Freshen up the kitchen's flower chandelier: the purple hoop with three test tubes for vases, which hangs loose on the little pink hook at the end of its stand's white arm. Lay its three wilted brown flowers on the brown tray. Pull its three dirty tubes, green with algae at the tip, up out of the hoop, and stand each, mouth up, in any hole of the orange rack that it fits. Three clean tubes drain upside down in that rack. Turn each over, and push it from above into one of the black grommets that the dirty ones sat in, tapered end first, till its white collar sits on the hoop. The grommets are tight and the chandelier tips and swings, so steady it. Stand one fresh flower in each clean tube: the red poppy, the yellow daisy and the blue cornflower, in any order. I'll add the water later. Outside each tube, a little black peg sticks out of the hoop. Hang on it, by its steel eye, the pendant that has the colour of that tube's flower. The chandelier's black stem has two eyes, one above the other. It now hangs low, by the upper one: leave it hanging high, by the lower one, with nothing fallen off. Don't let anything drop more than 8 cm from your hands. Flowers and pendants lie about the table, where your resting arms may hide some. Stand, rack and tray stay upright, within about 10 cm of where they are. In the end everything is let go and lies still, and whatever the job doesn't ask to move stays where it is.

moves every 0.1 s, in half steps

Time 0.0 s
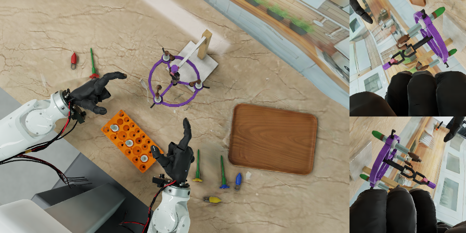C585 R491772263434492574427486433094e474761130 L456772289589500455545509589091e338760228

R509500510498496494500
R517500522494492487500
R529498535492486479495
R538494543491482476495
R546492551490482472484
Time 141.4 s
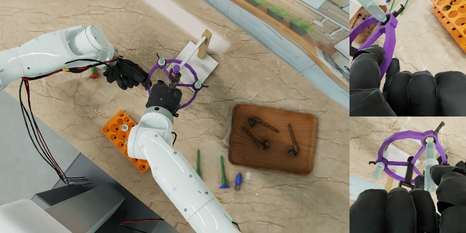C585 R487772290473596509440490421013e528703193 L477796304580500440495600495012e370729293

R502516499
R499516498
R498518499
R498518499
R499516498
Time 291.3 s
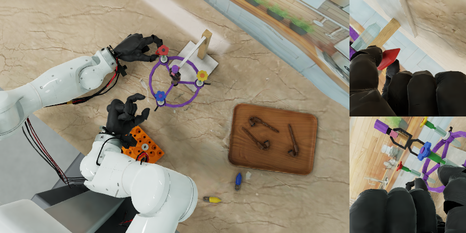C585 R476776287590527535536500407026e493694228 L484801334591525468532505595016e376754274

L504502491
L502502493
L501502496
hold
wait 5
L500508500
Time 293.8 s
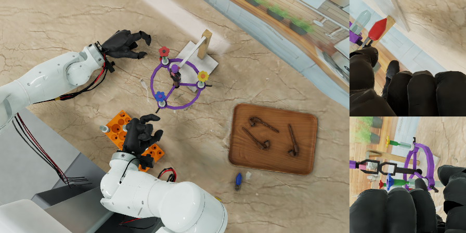C585 R487782270580554525526506404026e510692216 L474800336591526467533504594022e368752275

R537514450498508521500
R540514445497510524500
R539514447496508522500e567510422
R539514449498508521500e569516407
R543520440495512526500
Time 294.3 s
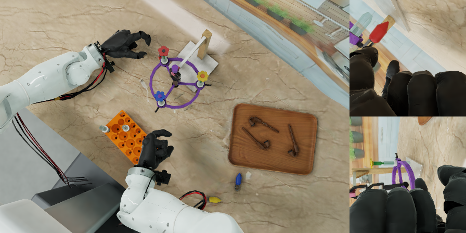C585 R496786257569570519519508402026e524693199 L474800336591526467533504594022e368752275

R536516446496510522500
R539512447498510521505
R542516442497510526505e541508376
R541514448496510522500e533510378
R541514447496514522500
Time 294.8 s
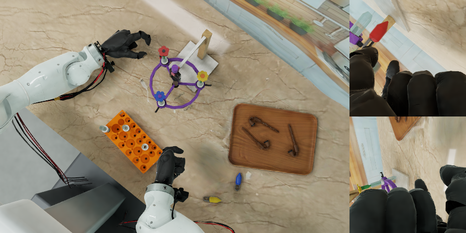C585 R505790244554584512510508401030e533693173 L474800336591526467533504594022e368752275

R540514445497512526500
R539512449498510521500
R543512448498510521500
R544514444497510524500
R546512451497512520500
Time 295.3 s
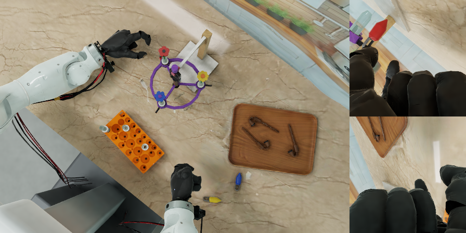C585 R513794230534594506502506400030e532692146 L474800336591526467533504594022e368752275

R545512454500512521500
R545514447499512525500
R545512454498512521500
R542510465501512518500
R539510470501510516500e411598395
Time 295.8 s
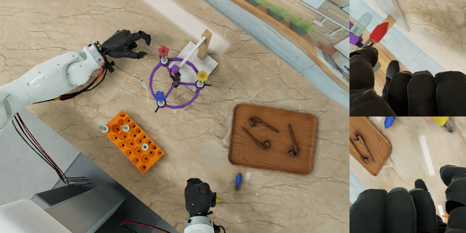C585 R521798218515599502492503400030e525695126 L474800336591526467533504594022e368752275

R539514464497506511500e402618385
R525512478501504516500e402630385
R518516489503504518500e414624404
R517518493503504516500e424616418
R514518498504502513500e434608430
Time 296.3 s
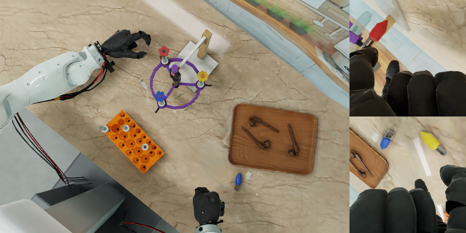C585 R525802212507600499489500401030e521697121 L474800336591526467533504594022e368752275

R513516500503502512500e440598438
R515512500502502508500e446588445
R515508500501502504500e450578448
R509512495499502504500e453572451
R505512494e453568451
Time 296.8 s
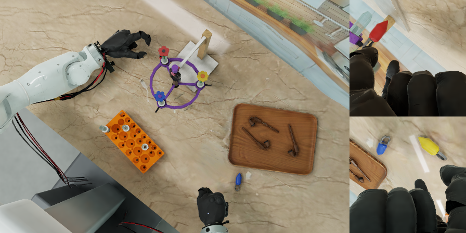C585 R528805211501600500487500401030e521700121 L474800336591526467533504594022e368752275

R501506496e453566451
R499504496e452564449
Re452564449
Re452564449
Re452564449
Re452564449
Re452564449
Re452564449
Re452564449
Re452564449
Re452564449
R508520500
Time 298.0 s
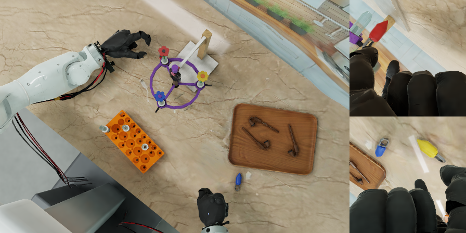C585 R528806211500600500487500401030e521701121 L474800336591526467533504594023e368752275

R516540499
R512530499
R510526499500498500500
R511528501
R512530499498498501500
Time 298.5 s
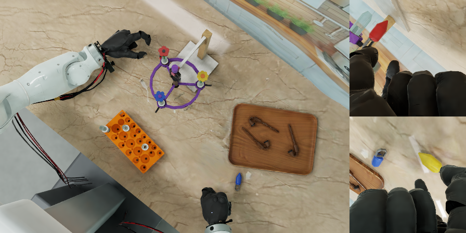C585 R531814211500600500488500401030e523706124 L474800336591526467533504594023e368752275

R508524498
R504514499
R500512500e494518495
R500514500e492520494
R498520494
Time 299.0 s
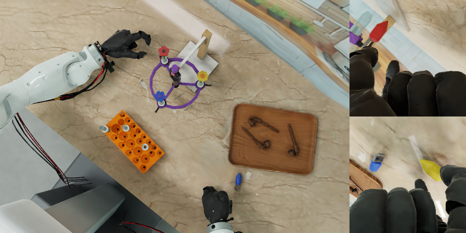C585 R532818211500600500489500401030e523710125 L474800336591526467533504594023e368752275

R496520493
R500514500
R501510502
R502504501
R501504502
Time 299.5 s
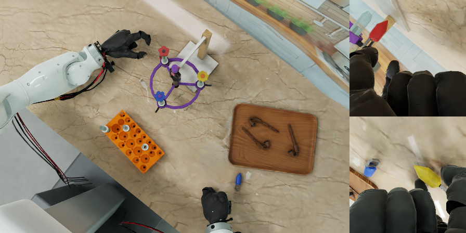C585 R532820211500600500489500401031e523712125 L474800336591526467533504594023e368752275

R501504502
R500504500
R500504500
R500504500
R500504500
R500504500
R501506502
R501506502
R501506502500500500468
R499506502500500500468
R499502498500500500486
R499502496500500500486
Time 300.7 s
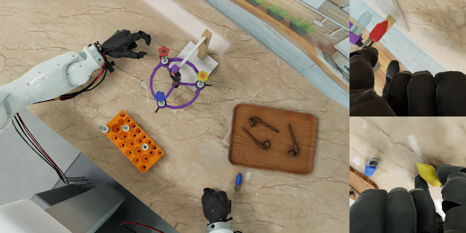C585 R532820211500600501489501401017e523712125 L474800336591526467533504594023e368752275

R499502496498500501486
hold
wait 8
R499502498500500500520
R499502498500500500520
R499502498498500501513
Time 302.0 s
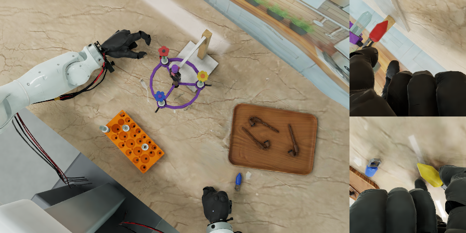C585 R532820211500600501489501401030e523712125 L474800336591526467533504594023e368752275

R497502497
R495502497
R495502497
R495502497
R495486497
R495468497
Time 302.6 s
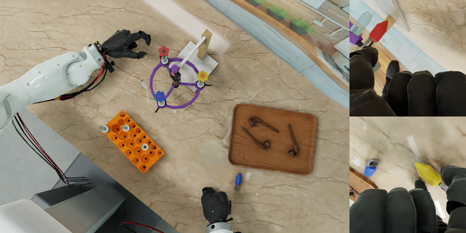C585 R532819210499600499489499401032e523711125 L474800336591526467533504594023e368752275

R501454502
R504450505
R504468505
R504486505
R501494504
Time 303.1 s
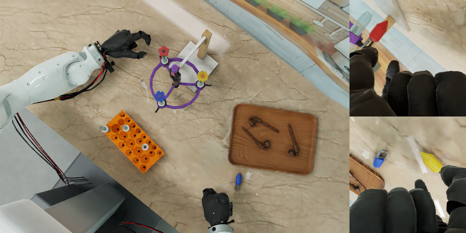C585 R532812210499600499489499401032e522705123 L474800336591526467533504594023e368752275

R501494504
R501496504
R501496504
R501496504
R501496504
R501496504
R501496504
R501496504
R503496503
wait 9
R500514500500506500500
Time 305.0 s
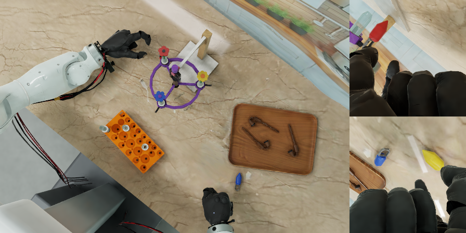C585 R532812211500600500488500401032e522705123 L474800336591526467533504594023e368752275

R501526498500510500500
R496532495500510500500
R494520495500506500500
R494516495
R497518497
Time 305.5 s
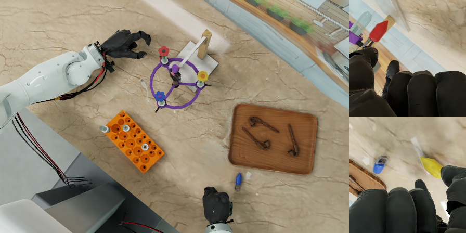C585 R533816211500600501483501401032e522708124 L474800336591526467533504594023e368752275

R497520497
R495518497
R497518497
R497518497
R497512497
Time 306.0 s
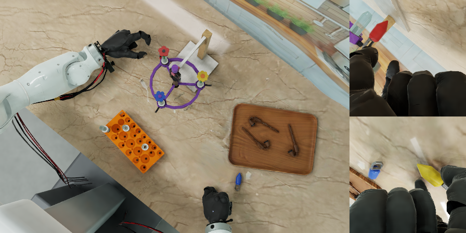C585 R533820211500600500483500401032e522711125 L474800336591526467533504594023e368752275

R495506497
R496504499
R496504499
R495504497
R497504497
R497504497
R497504497
R497504497
R497504497
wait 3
R498504499
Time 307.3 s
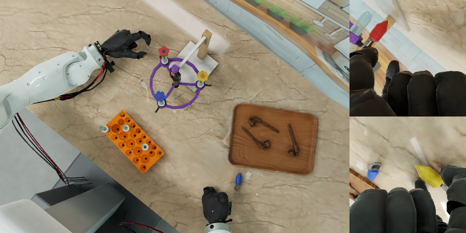C585 R532820211500600501483501401032e522711125 L474800336591526467533504594023e368752275

R498502499498502501467
R498502499498502501467
R496500501500500500487
R498500501500500500487
R498500501501500502487
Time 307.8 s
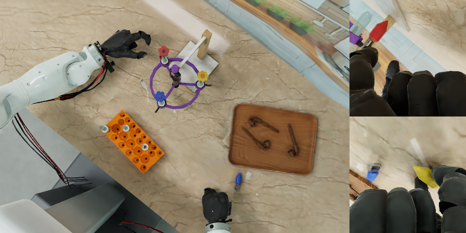C585 R532820210500600500482500402017e522711125 L474800336591526467533504594023e368752275

hold
hold
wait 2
R498480499
R499460498
R492432494506500507490
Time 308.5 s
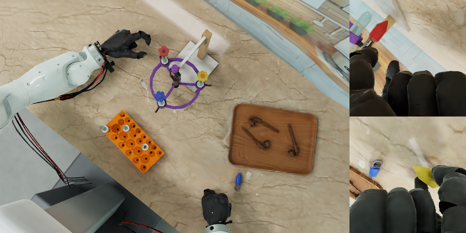C585 R531815210498600501482500402017e522706123 L474800336591526467533504594023e368752275

R483416492512502511490
R472406483515502515490
R462398478516500518490
R461398472512500519490
R464398475510502520490e480386510
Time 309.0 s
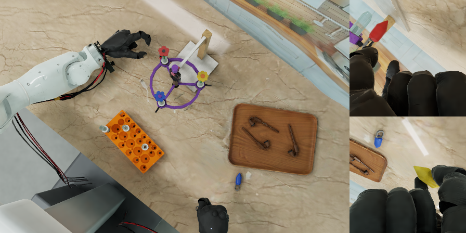C585 R523790206481597515478511403017e517685119 L474800336591526467533504594023e368752275

R473392485508502521490e475382522
R475396484501498518490
R488392495496500516490
R500386508496502514490
R511386524493502512490e451410533
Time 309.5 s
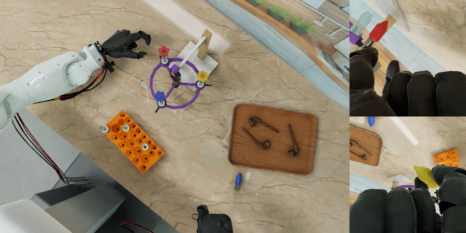C585 R519762205463591516474506404017e508660123 L474800336591526467533504594023e368752275

R518390532489502514490e457416546
R524406545487502514490
R534416561487506514490
R532446568494506514490
R528476567497506511490
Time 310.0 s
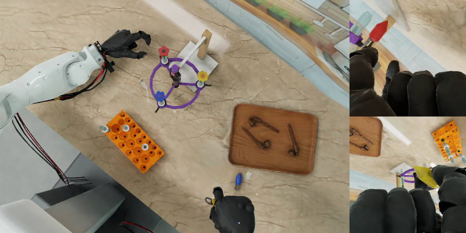C585 R526742219450586512467494406017e505649134 L474800336591526467533504594023e368752275

R521490565496506514490e534494565
R512496540498502509490e518492549
R511514538500504506490
R514522554501508512490
R515526565504508513490
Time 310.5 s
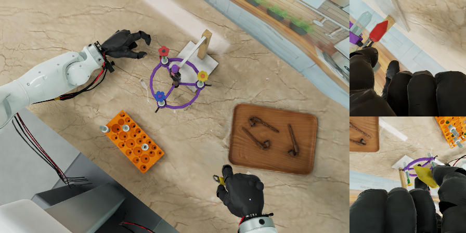C585 R530743233442580517462492408017e513651145 L474800336591526467533504594023e368752275

R510520541502506508490
R507526538502506508490
R509532554505508509490
R510540562505510511490
R505528538504506507490
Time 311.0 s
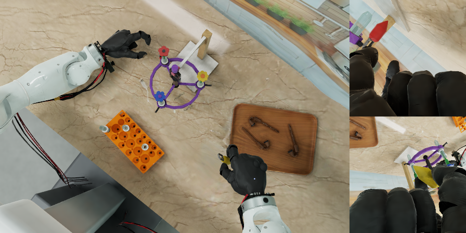C585 R533749246437574525456492411017e522659153 L474800336591526467533504594023e368752275

R502532535504504507490
R506538550507508510490e527536549
R506548557508510512490e529544558
R501536533502506506490
R501536533502504506490
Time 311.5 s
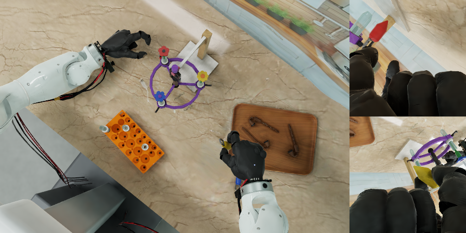C585 R535757256434568533450494414016e527667163 L474800336591526467533504594023e368752275

R506540550507508508490
R504552555507510510490
R499538534504504507490
R497538534504504507490
R501542548509508508490
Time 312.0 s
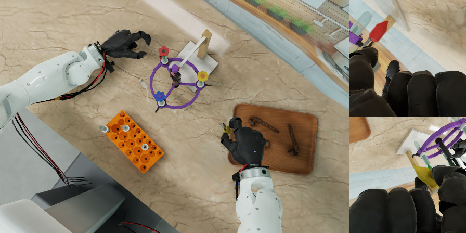C585 R537766268432560543444496417016e531678173 L474800336591526467533504594023e368752275

R499554552509508508490
R497540532504506505490
R495540533504506507490
R501544548509508508490
R497554553509508510490
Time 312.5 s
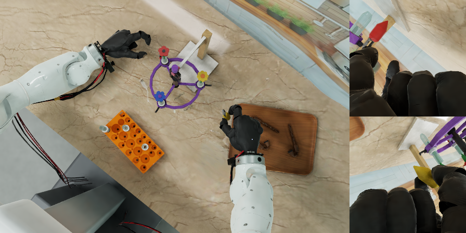C585 R538777279432552552438498422016e531691183 L474800336591526467533504594023e368752275

R493538533504504507490
R491540534504504507490
R497544547509508508490
R492556552509508510490
R492540531506506507490
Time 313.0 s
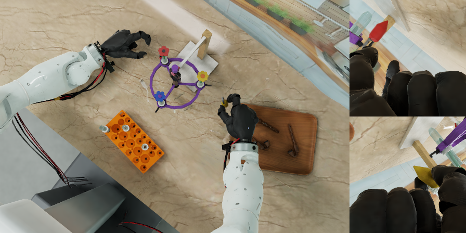C585 R537787289433544560433498426016e528706192 L474800336591526467533504594023e368752275

R491540532506506507490
R493542540509508508490
R485544540507506508490
R488538531504504507490
R491522519
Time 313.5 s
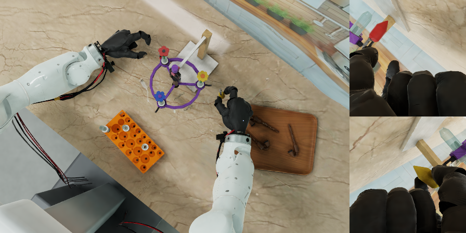C585 R537795298434536566429498430016e522719198 L474800336591526467533504594023e368752275

R490518515503502503490
R488514516505504503490
R484516515503504503490
R487514514
R489510514503502503490
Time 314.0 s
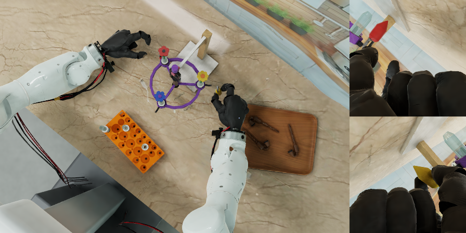C585 R535799301435533569427498432016e518725200 L474800336591526467533504594023e368752275

R491510511
R488512510503502503490
R491510511
R492506507
R495502504
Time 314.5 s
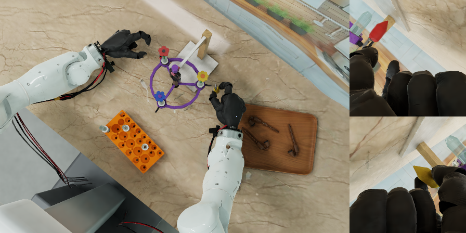C585 R533801303436531570426498433016e516729201 L474800336591526467533504594023e368752275

R497500503
R497500503
R496500501
R496500501
R496498501
R496498501
R497500503
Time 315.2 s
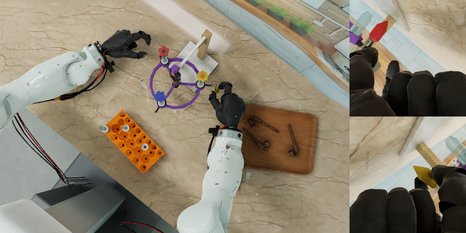C585 R533801303436531570426498433016e515729201 L474800336591526467533504594023e368752275

hold
hold
R496498501
R496498501
hold
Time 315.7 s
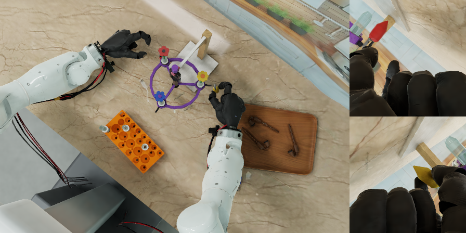C585 R533801303436531570426498433016e515729201 L474800336591526467533504594023e368752275

hold
hold
R492498502501502502490
R487496504
R482498503
R486498502
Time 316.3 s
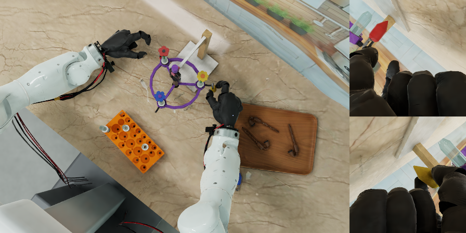C585 R530800303436530571425498434016e516728202 L474800336591526467533504594023e368752275

R488502501
R487502500
R485502500
R484502501
R490502501
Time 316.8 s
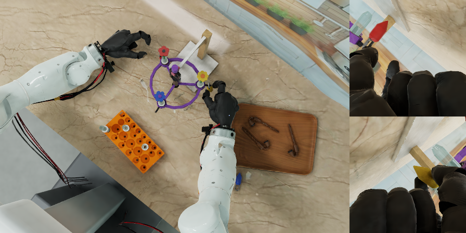C585 R528800304436530571425498434016e516727202 L474800336591526467533504594023e368752275

R494502500
hold
hold
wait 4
R502506501
R504514501
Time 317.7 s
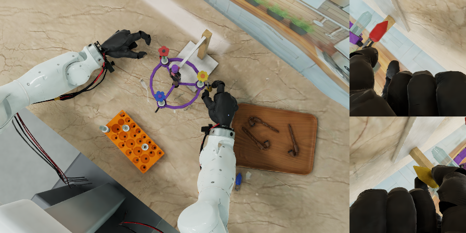C585 R527801304436530571425498434016e516727202 L474800336591526467533504594023e368752275

R502512499501500502514
R499506498501500502512
R500500500501500502509
hold
hold
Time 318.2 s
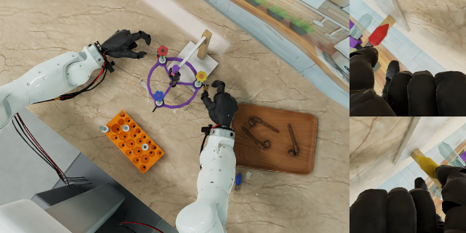C585 R527802304436530571426497433023e515728202 L474800336591526467533504594023e368752275

hold
R515494485
R527486471
R539486453495508497500
R540488443489512497500
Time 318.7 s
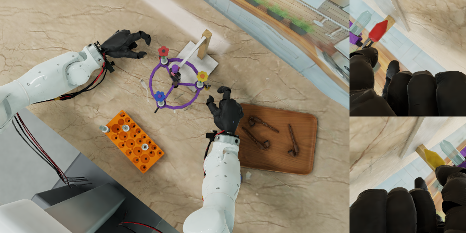C585 R533801297438532572423496436023e520724199 L474800336591526467533504594023e368752275

R522492460491508498500
R519492459491510496500
R518500441486516496500
R520500440486516496500
R516500441486516496500
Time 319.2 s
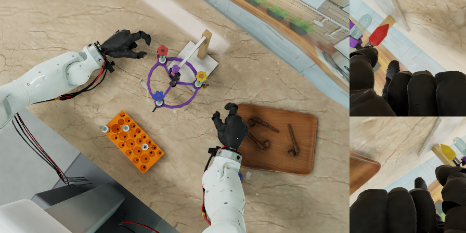C585 R538801284449542575416493447023e527713192 L474800336591526467533504594023e368752275

R516500435484520494500
R513502444487516498500
R511500445487516498505
R516502435482520495505
R511502445486514496500
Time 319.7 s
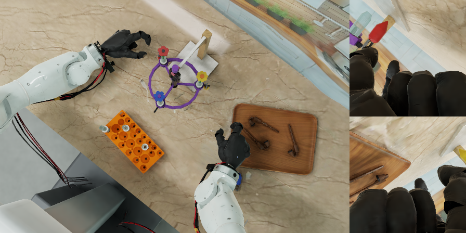C585 R541802269463554575408490462027e531704184 L474800336591526467533504594023e368752275

R512502447486514496500
R515506435484520494500
R512502447487516498500e509486468
R510502447487516498500e509488466
R515502437484520496500
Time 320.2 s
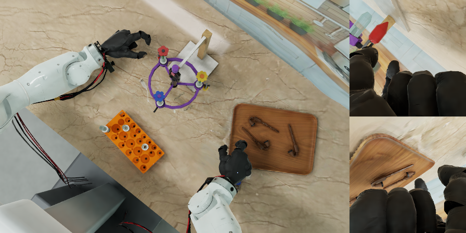C585 R545803254477566572403490479027e533700178 L474800336591526467533504594023e368752275

R508502450487516498500
R512502447486516496506
R515504437484518494506
R512504447486514496500
R512504447486516496500
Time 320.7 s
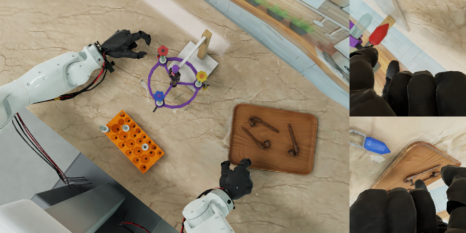C585 R549804240491575565400492495032e534698173 L474800336591526467533504594023e368752275

R513506438484520494500
R510506447487516498500
R509508458489512497500
R510508462488512495500
R506510465489512497500
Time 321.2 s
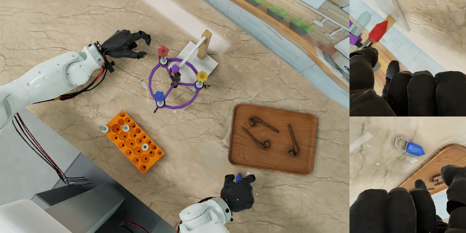C585 R552806228502583556400497509032e534698170 L474800336591526467533504594023e368752275

R504510472493510498500
R501506483496506499500
R501510489496504499500
R503512495496504499500
R503514497496506499500
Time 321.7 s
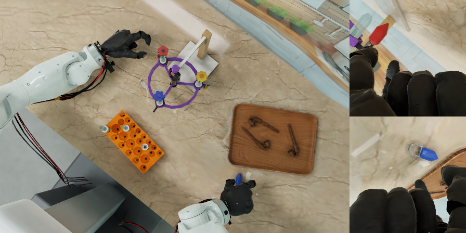C585 R553809224506585552401498515032e534699171 L474800336591526467533504594023e368752275

R504514499495506497500e501518502
R504514499495504497500e500518500
R505514494496504499500
R503508495
hold
